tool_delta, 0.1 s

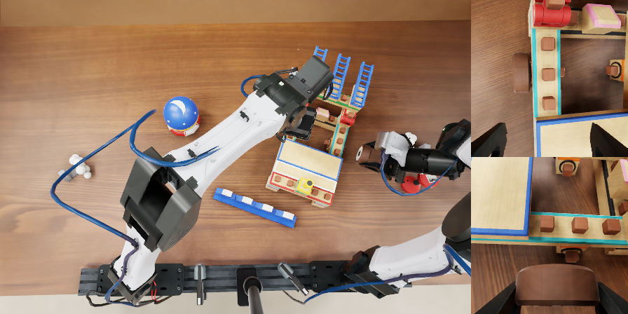R 334 704 229, -67 68 32, 33 -11 94, 51. L 136 646 288, 26 93 24, 92 -16 -35, 56. Camera 780, 0 95 30, 100 0 0

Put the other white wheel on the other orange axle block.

R499496506500505502458 L496500520516501503499
